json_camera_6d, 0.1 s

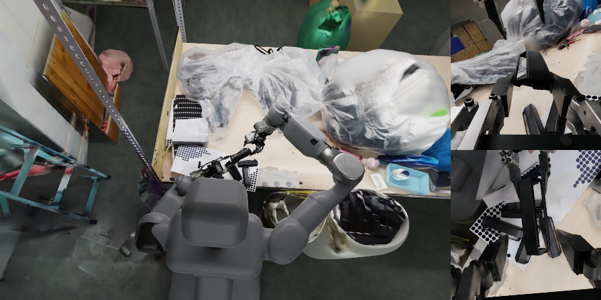R 117 1 1267, -38 53 76, -51 -81 30, 60. L 46 48 1300, 86 -44 27, 44 90 4, 41. Camera 1342, 2 -46 -89
{"right": {"position": [0.117, 0.001, 1.267], "rotation": [-0.770, 0.268, -0.579, -0.509, -0.805, 0.305], "gripper": 0.060}, "left": {"position": [0.046, 0.048, 1.300], "rotation": [0.263, -0.084, -0.961, 0.444, 0.895, 0.043], "gripper": 0.041}}

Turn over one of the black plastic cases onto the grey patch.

{"right": {"position": [0.116, -0.002, 1.266], "rotation": [-0.787, 0.280, -0.549, -0.510, -0.796, 0.326], "gripper": 0.061}, "left": {"position": [0.048, 0.051, 1.299], "rotation": [0.299, -0.001, -0.954, 0.412, 0.902, 0.128], "gripper": 0.030}}
